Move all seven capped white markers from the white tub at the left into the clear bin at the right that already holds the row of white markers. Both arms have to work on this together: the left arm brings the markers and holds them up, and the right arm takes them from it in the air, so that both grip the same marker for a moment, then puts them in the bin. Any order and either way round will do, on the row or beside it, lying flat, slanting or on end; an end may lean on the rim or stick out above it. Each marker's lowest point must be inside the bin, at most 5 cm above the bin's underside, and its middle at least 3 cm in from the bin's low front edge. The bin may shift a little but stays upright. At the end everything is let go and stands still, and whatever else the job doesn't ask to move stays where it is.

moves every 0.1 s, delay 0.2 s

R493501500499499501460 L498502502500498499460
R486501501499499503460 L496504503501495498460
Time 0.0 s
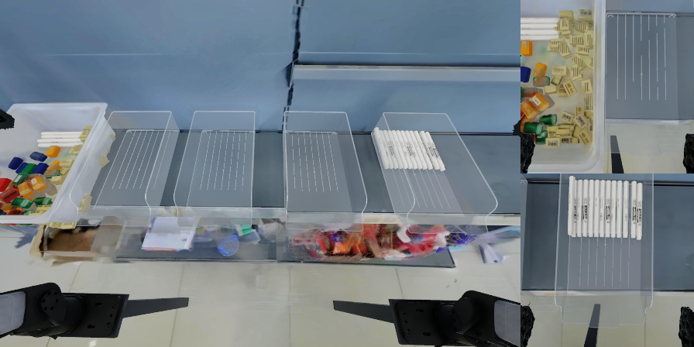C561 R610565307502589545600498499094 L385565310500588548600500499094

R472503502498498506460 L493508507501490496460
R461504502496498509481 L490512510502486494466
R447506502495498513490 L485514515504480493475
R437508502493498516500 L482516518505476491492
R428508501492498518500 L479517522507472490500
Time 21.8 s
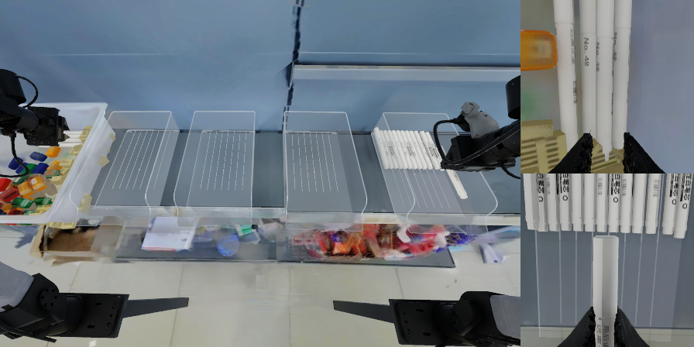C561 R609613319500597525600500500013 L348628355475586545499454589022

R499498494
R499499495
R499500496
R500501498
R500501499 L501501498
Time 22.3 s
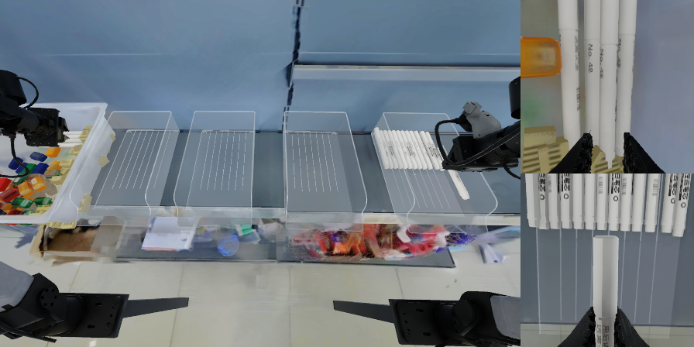C561 R609612319500597525600500500013 L347628355474586544499454589022

L502502498
L502502498
L502502498
L502502498
L501502498
L501501499
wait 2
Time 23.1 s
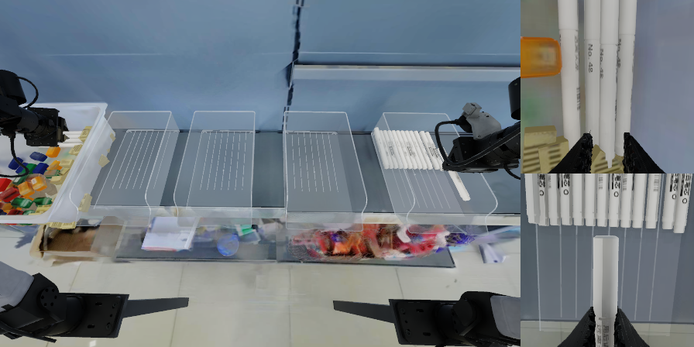C561 R609612318500597524600500500013 L347628355474586544499454589022

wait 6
R500509500 L499504503
R500518500 L497508506
R500532499 L497511507501501500500
R502539504502501500490 L496511508
R503543509504501499490 L496507508
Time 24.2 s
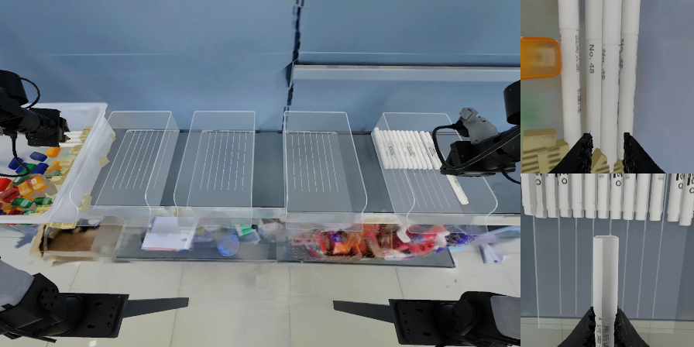C561 R609615316500598521600500500013 L347630355474587542498456590022

R503545513505501499490 L496504511503502501500
R504541516506501499490 L496501512504502501500
R504535517507501499490 L497501512504502502500
R503525518507501499490 L498502509504502501500
R503518516507501499490 L498502509503502501500
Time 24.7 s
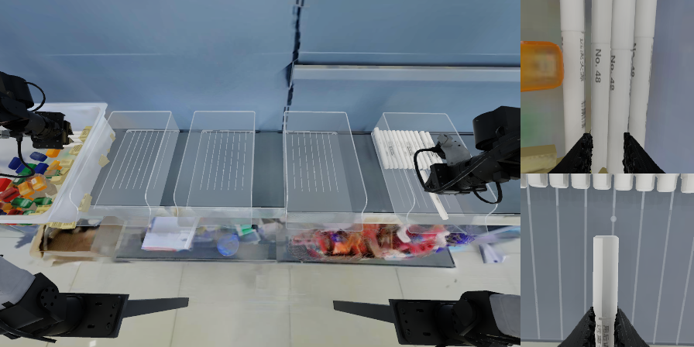C561 R609632313499598518600501500013 L346634356475588541498457590022

R502510515506501499490 L498500508503502501500
R502507512505501500490 L499500507503502501500
R501505510503501500490 L499500506503502501500
R501505507 L499500506503502501500
R500505506 L499500506503502501500
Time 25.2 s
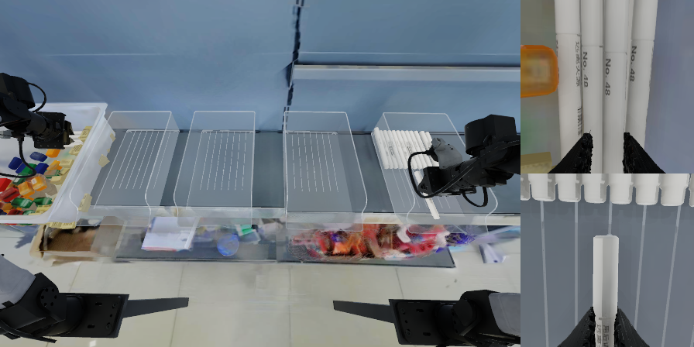C561 R609637315500597522600500500013 L346635357475587541498457590022

R500505506 L500500507503502501500
R500504505 L500500506503502501500
R500502504 L500501504
R500501502 L501502501
L502503498
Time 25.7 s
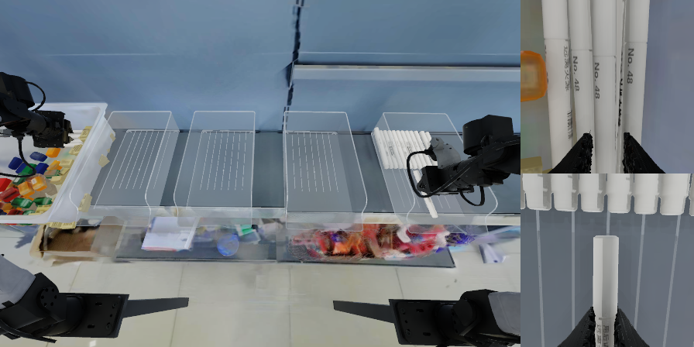C561 R610638317501597524600499500013 L345634359473586544499454589022

L502504497
L502504496
L502504496
L502504496
L502504496
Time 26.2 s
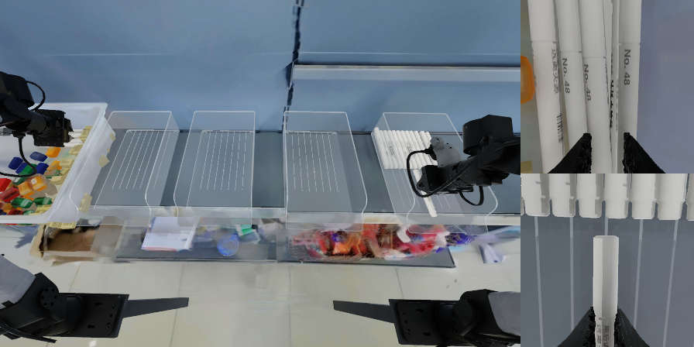C561 R610638317501597524600499499013 L345634359473585545500453588022

L502504496
L502504495
L502504495
R500500499500500500514 L502504495498500499494
R500500499500500500508 L502505495497500499494
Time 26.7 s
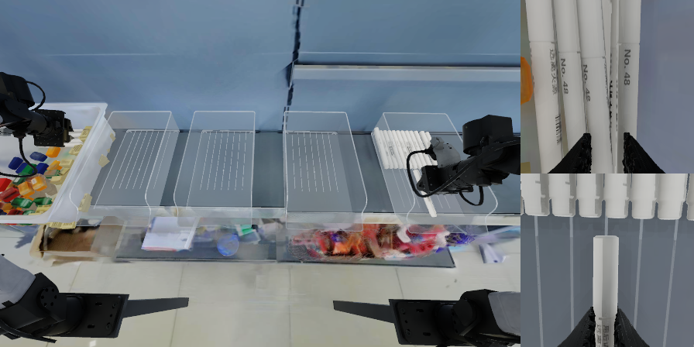C561 R610638317501597524600499499013 L345634360473585546500452588022

R500500499500500500506 L502506495497500499500
L502506494497500499500
L502506494497500499491
L502506494497500499491
L502505495497500499500
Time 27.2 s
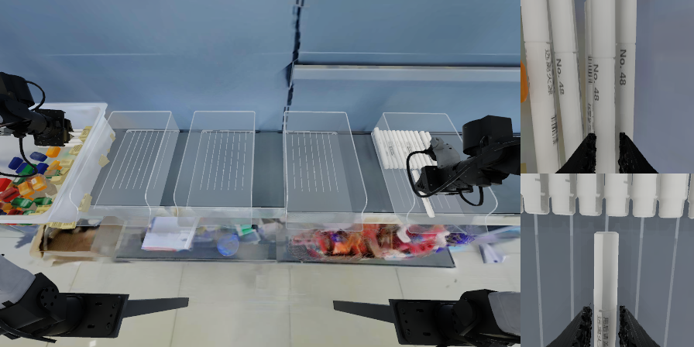C561 R610638317501597524600500499021 L345634360473584547500452588015

L502505495497500499500
L502505495497500499500
R500494500 L501498496498500499504
R500489500 L500492496
R499476500 L499477495
R499463500 L498462494
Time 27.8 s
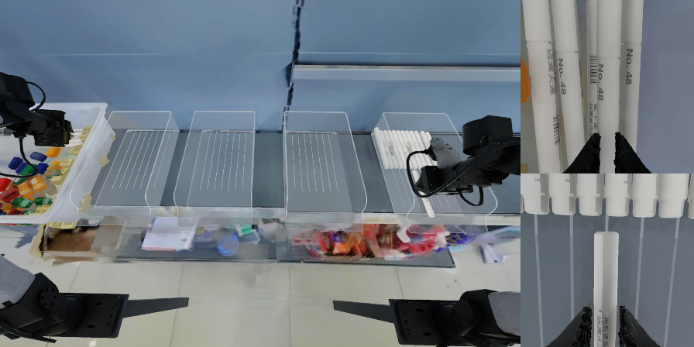C561 R610638317501597524600500499021 L345634360473584547500452588012

R498442502 L503441487
R496428504 L507419485
R490420501 L517404477507503502500
R484420493498499502500 L527397471511506502500
R466431487495498506516 L537404462513509501500
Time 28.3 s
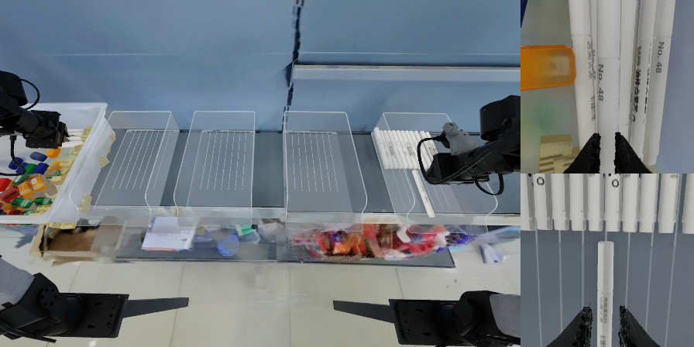C561 R610621320501596528600499498021 L347626351477590536498463593012

R448441483494497510516 L546421456511511501500
R433455480493496514509 L559443460510515499500
R425462480493496518500 L567455467510519498500
R423466482494497520500 L574461474512522497500
R421468485495497521500 L576462479514523497500
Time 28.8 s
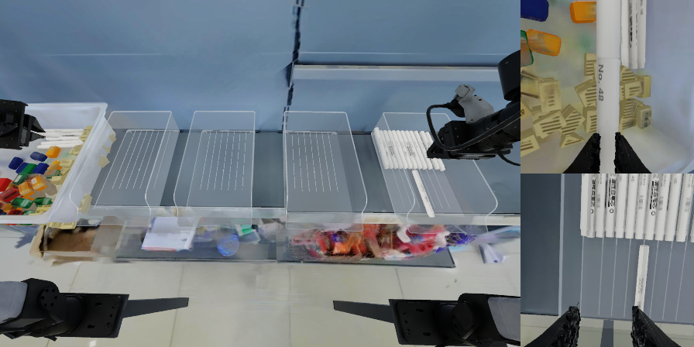C561 R595602321493596526600506503036 L362604334483588544508457590012

R420472487496497521500 L577464482516524496500
R419476489495497522500 L577466484517524495500
R419479491495497522500 L577468486517524494500
R419481493495497522500 L578469488517524494500
R417481496496497523500 L579469490518523493500
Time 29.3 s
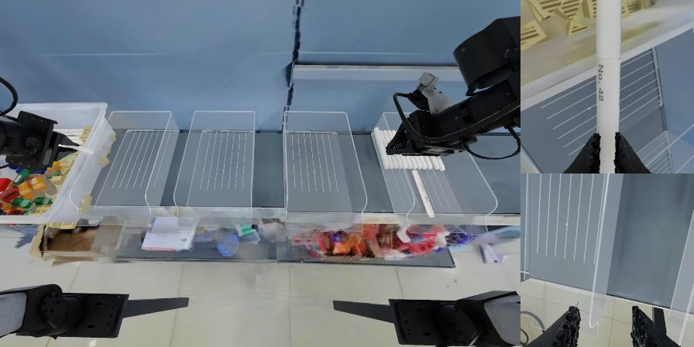C561 R563594316469593519595530510036 L397600321506586550535451580012

R415478501498497524500 L580469492518522491500
R414476505500497524500 L580467495520521489500
R413474506500496524500 L581465499521521488500
R412474506501496524500 L583464500521521486500
R411473506501496525500 L584462501521521485500
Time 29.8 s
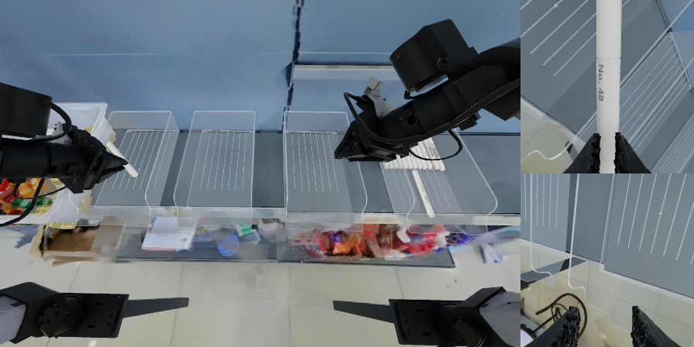C561 R534593313449585510586550511036 L428602310529584547559446560012

R411473506501496524500 L584463502520520484500
R411472506501496524500 L585467503518520484500
R410474508502497521500 L577468504517517484500
R410476507502497519500 L571465506516515483500
R415483508503498515500 L558459509516511483500
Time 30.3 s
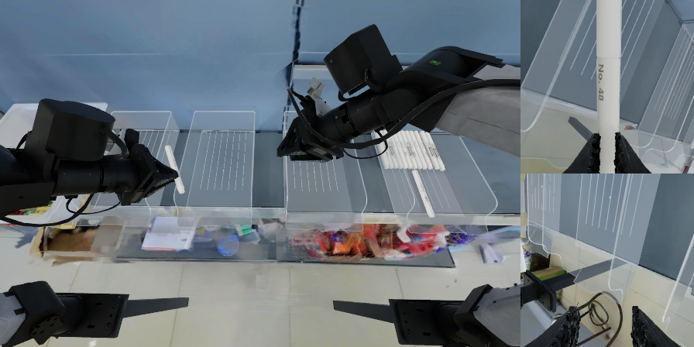C561 R507592313434575506575565513036 L455602304547578542570439537012

R421491509503499512500 L549457511515509483500
R435497509503500509500 L537453513514506484500
R446501510504500507500 L529451515514504484500
R461499509505501506500 L524450515514502485500
R469495508505501505500 L522451515513502485500
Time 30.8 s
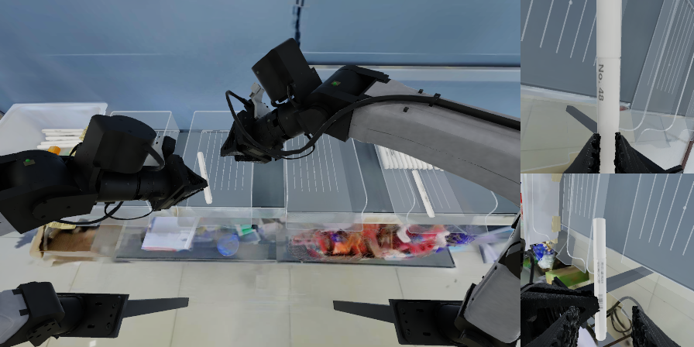C561 R479595314426568502567573513036 L468605302554576536572436526012

R478489507505501505500 L521452515513502486500
R482485506506500506500 L521452514513502486500
R485485505506500505500 L519456513512501487500
R486485504505499505500 L514466509510501490500
R487486503505499505500 L508477505507500493500
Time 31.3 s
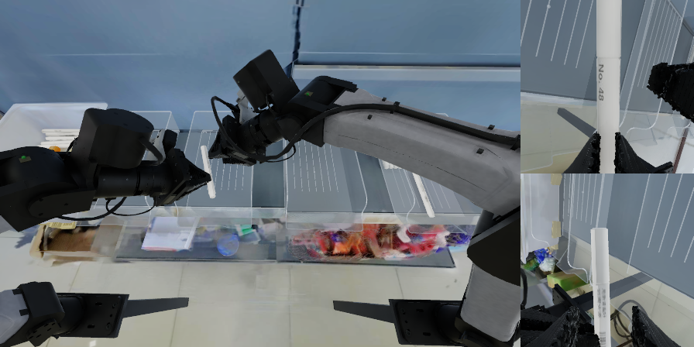C561 R473598315426567503567573512036 L471600304559571539569431522012

R487486503505499505500 L503484503504500495500
R489489502504499504500 L501489502503500497500
R492493501503499503500 L500495501
R496497502
hold
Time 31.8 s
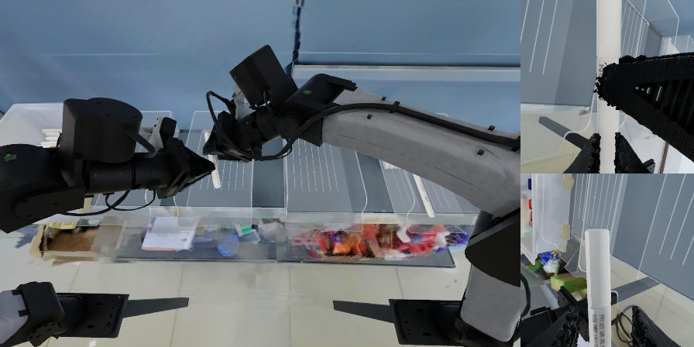C561 R470595316424564505564575515036 L474593305564563543563424517012

hold
L499502500
hold
hold
hold
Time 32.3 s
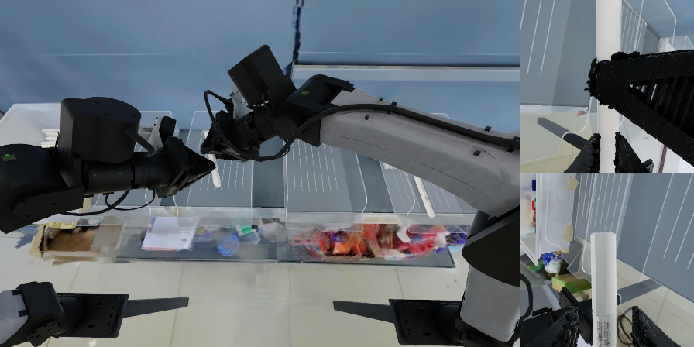C561 R470594316423564505564575516036 L474593306565563544563424516012

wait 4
R500500499500500500472
R500500499500500500472
R500500500500500500485
R500500500500500500495
R500500500500500500495
R500500500500500500495
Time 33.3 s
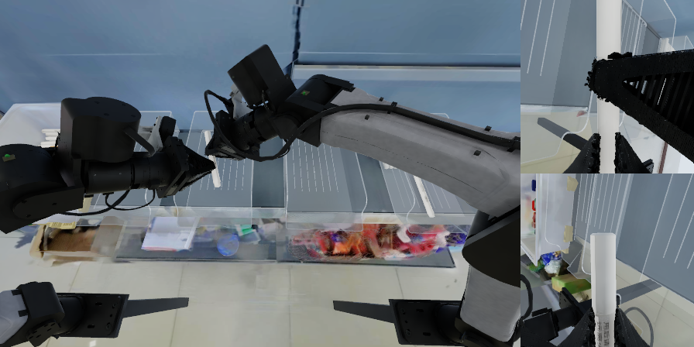C561 R470594316423564505564575516013 L474593306565563544563424516012

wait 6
L499501500499500501514
L499501500499500501508
hold
hold
hold
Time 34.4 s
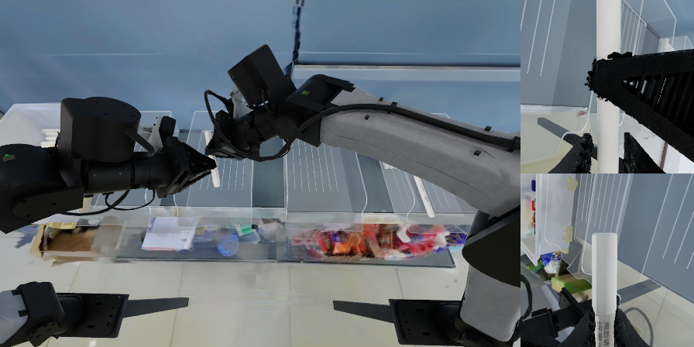C561 R470594316423564506564575516013 L474593306565563544563424516021

hold
hold
R507500500500501498490 L495497498500499500500
R513500499 L489495496
R526501499500502495490 L475491497499495500500
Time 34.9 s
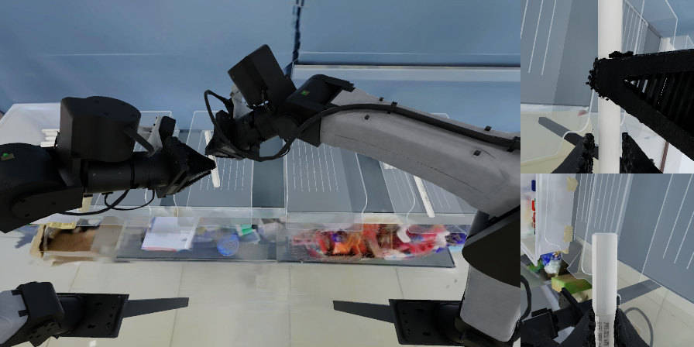C561 R470594316423564506564575516013 L474593305564563543563424516020

R539501496500502492490 L461488498499491500500
R557496497502503489490 L443491502498485501500
R571488498504503488490 L432498503497481502500
R581487496504503486490 L423509506494478504500
R585492493503502484490 L420518507492476504500
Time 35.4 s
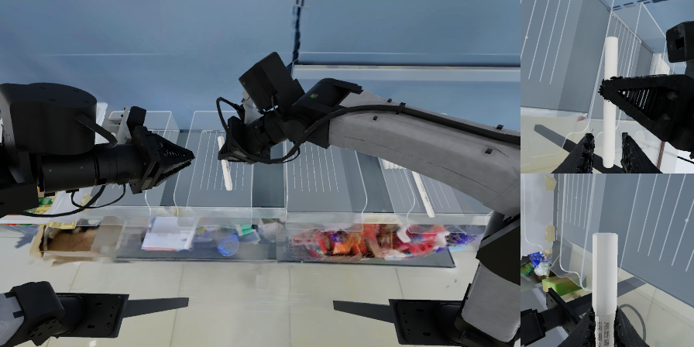C561 R478598317428569507570571513013 L462585307561560551560422520020

R588500490502501482490 L420521509491475504500
R589506488500501480490 L421523509491475504500
R590508486500501480490 L423522509491475503500
R589508485500501480490 L426522509492476503500
R589508483499500480490 L428522509492477502500
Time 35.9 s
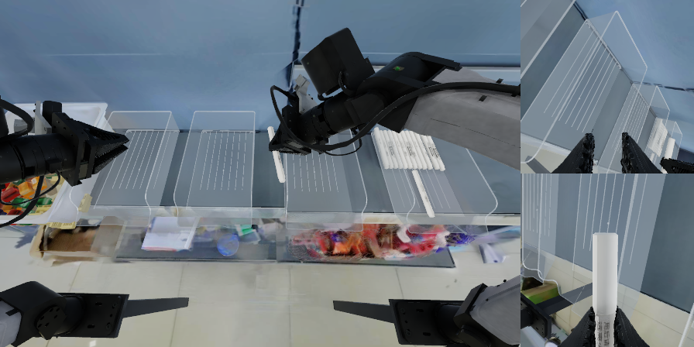C561 R507595320440579516580559511013 L429583314538563568550424542020

R588508482499500480490 L429521510493478502500
R588509481498500480490 L430521513493478501500
R588511478497500480490 L431522517493479501500
R588511478497499480490 L432521522494479501500
R587512477497499480490 L432515526498479501500
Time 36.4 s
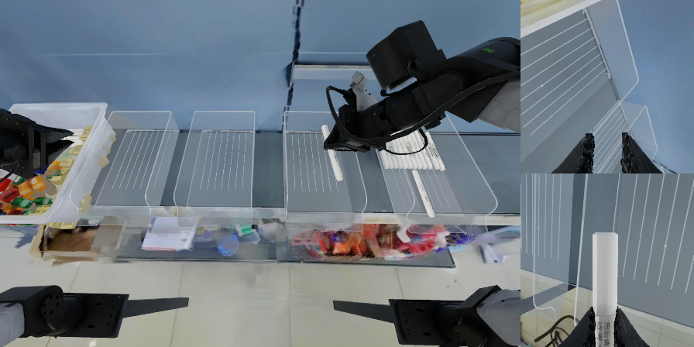C561 R537596321457588522590543506013 L397588320509569572532429563020

R585513476497499481490 L432514532501479502500
R583513475496498481490 L430515536502478503500
R582514475496498482490 L434523542503480504500
R580514476495498483490 L438530545503480504500
R578516475495498484490 L446538548504483504500
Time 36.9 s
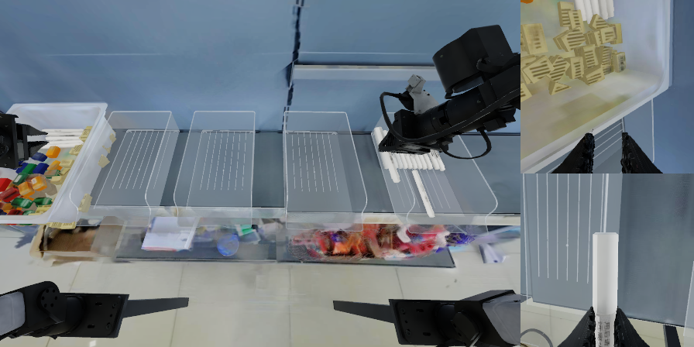C561 R572600322478594527597523500013 L369599330489575565511436576020

R576517475495497484490 L451542551505485504500
R569519475495496486490 L456542552506487504500
R564519479496495488490 L458541552507489504500
R551517484498495490490 L464533547507491504500
R542517488499495492490 L469528541507492504500
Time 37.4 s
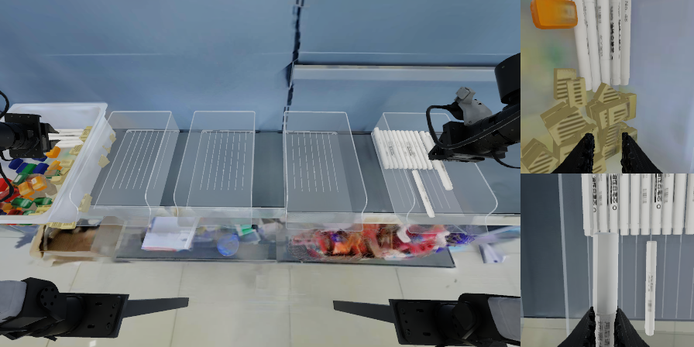C561 R602606320495597525600507494013 L354620347481577561502439579020

R527516489498494495490 L476519531506493503500
R519516490497495497490 L480514523505494503500
R509513490497495498490 L485509513504495502500
R503513488495496499490 L488506507503495501500
R500512487495497500490 L490506503502495501500
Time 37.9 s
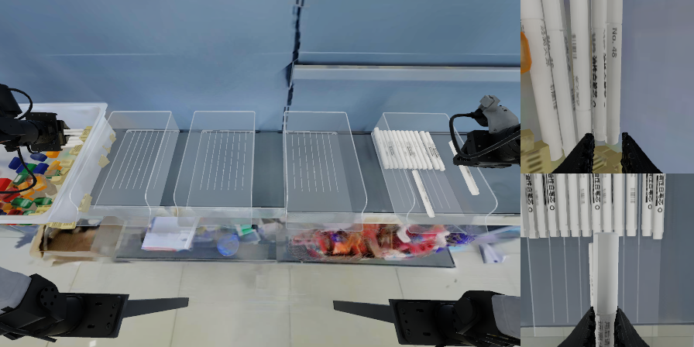C561 R615609320501596528600500496013 L348628358477574563502435576020

R499511487495497500490 L491507502501495501500
R499511486495498500490 L491507502501495501500
R499511486494498501490 L491507502501495501500
R500508487495499501490 L492507501500496500500
R500504491496499500490 L494504500500497500500
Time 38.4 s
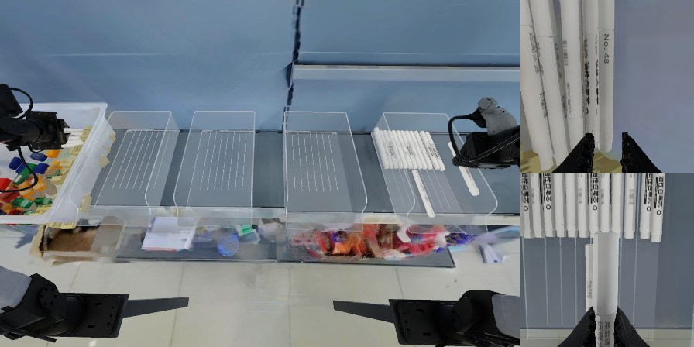C561 R615610320501596528600500498013 L347628359476573564501434576020

R498503492497500501490 L496501500
R498502493497500501490
R498501494
R498500496
R499500497
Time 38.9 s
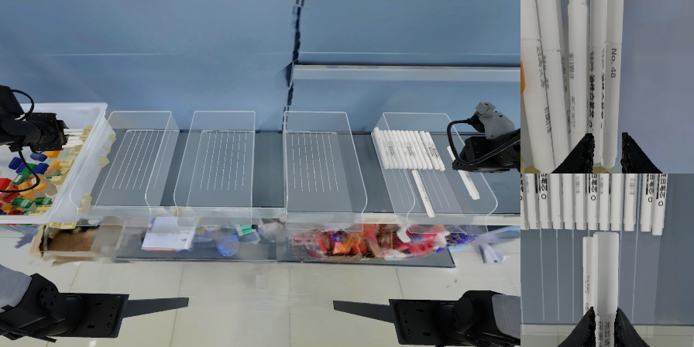C561 R615612318501597526600499499013 L345629359474573563499434575020

R499500498
hold
hold
hold
hold
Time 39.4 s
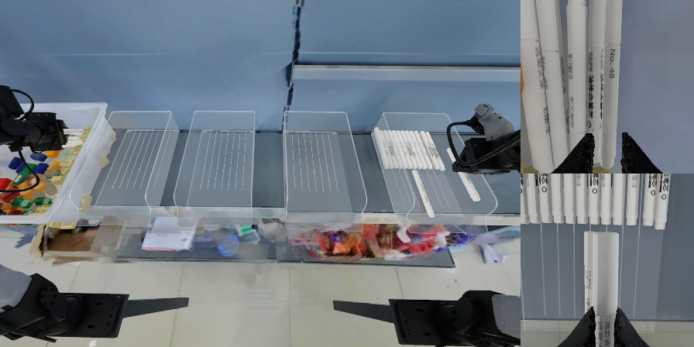C561 R615612317500597524600500499013 L345629359474573563499434575020

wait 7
R500509500 L500504503500501500500
R500518500 L498507505500502500500
R500531501 L497509507
R502536508503500499490 L497509508500503500500
R503540514505500498490 L497505509501503500500
R504543516506500498490 L497503509502503501500
R503539518507500498490 L497501507502502501500
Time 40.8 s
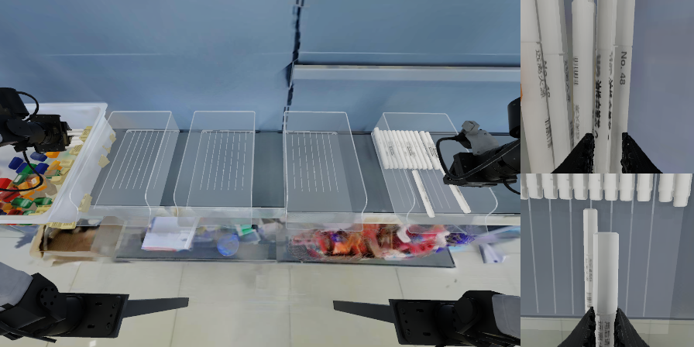C561 R614622313499598519600501499013 L344633360474574562499436577020

R504534519507500498490 L498502507502502501500
R504523520508500498490 L499502506
R504516519507500498490 L499503504
R502508517506500499490 L500502502
R502505515505500499490 L501502502
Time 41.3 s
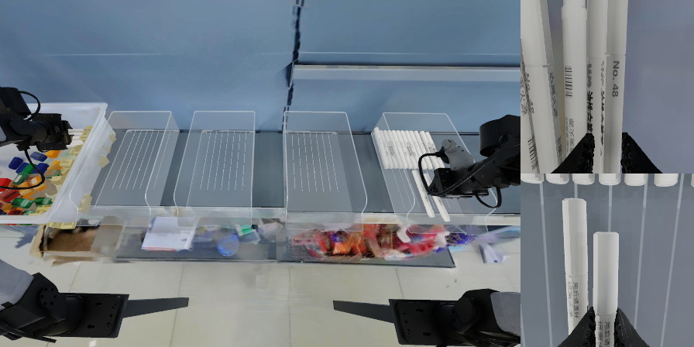C561 R614636313499598519600501499013 L343633363474573563499435576020

R501503512504500499490 L501502501
R501503510504500499490 L501502501
R500503509503500499490
R500503508
R500503507
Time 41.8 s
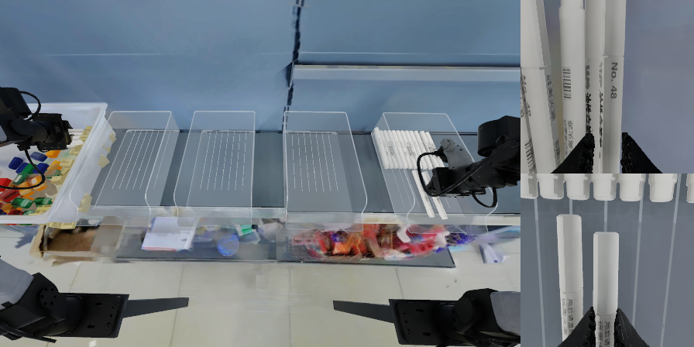C561 R615637315500598522600500499013 L343634363474573563500435576020

R500502505
R500501503
hold
hold
hold
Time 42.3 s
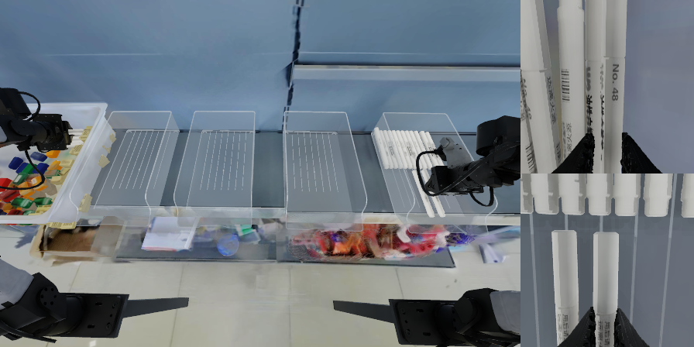C561 R615638317501597524600499499013 L343634363474573563501435576020

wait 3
R500500499500500500514 L501501501
R500500499500500500508 L501502500
R500500499500500500506 L500502500
L500502500
L500502500500500500488
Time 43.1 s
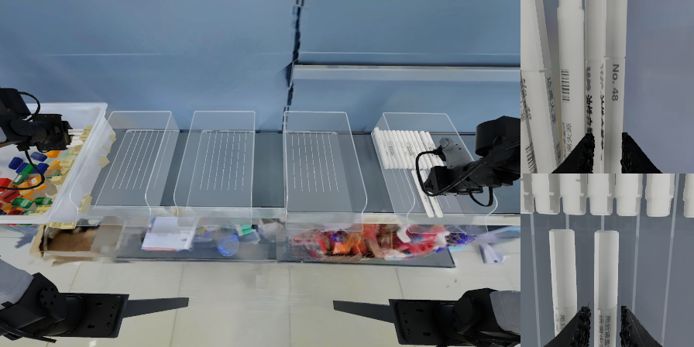C561 R615638317501597524600499498020 L343634363475573563501435576020

L500502500500500500488
L500503498499500500495
L500503497
L500503498
L500503498
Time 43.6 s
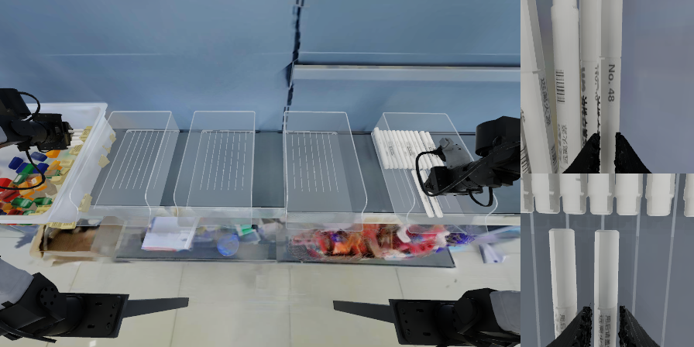C561 R615638317501597524600500498020 L343634363475572564501434575012

R500494500 L499496498499500500504
R500489500 L498490497
R499475500 L498475496
R498462500 L498459496
R496441502 L503438487
R493428502 L509417479500501500500
R485421498499500501500 L520407465503503501500
R478422491497500502500 L529409454504505501500
R461434485494499506516 L541428441501507500500
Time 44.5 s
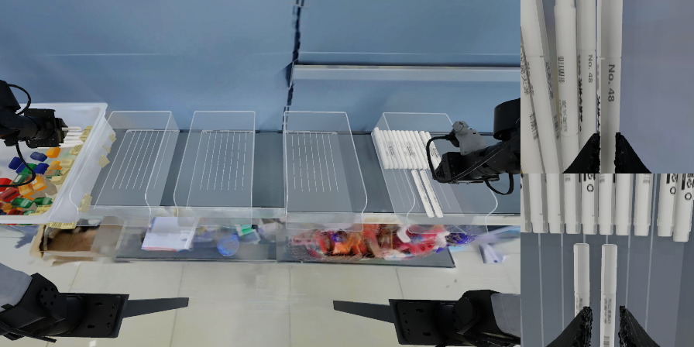C561 R614620321501596529600499499020 L345620360477574564501435576012

R447445480493499510516 L549451432497509498500
R434458478492498514509 L561470435495513498500
R429464479492498517500 L571477442496517497500
R425468481493498520500 L580482450497521498500
R424470484494499521500 L581484454499523498500
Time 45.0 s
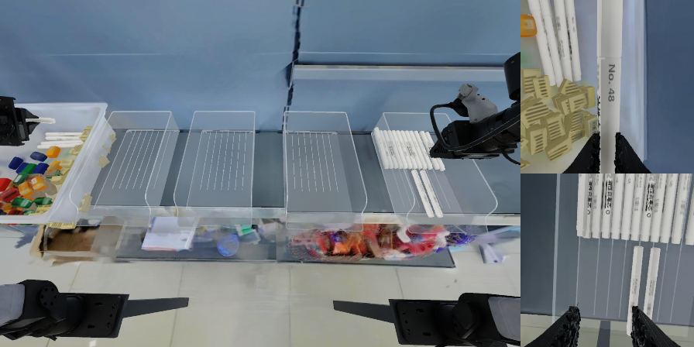C561 R594601320491596525600507505036 L362599340484570570511431572012

R422474485494499522500 L582487457499523498500
R421477487494499522500 L581490459499523498500
R421479490494498522500 L581492462499524498500
R421481493494498523500 L579494462499523498500
R421482496494498523500 L577495463499523497500
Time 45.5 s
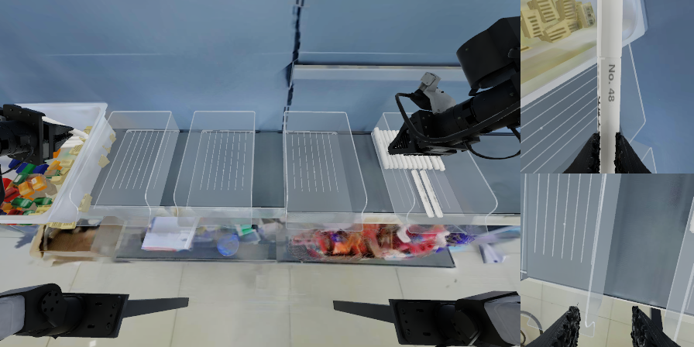C561 R567594317471593521596527511036 L393594329507569572531430564012

R419481500496498524500 L575495465500522497500
R417478504498498524500 L573495467500520497500
R415476506499498524500 L573495469501520497500
R414475507500498524500 L571494472502519497500
R414475508500498524500 L568493478503518497500
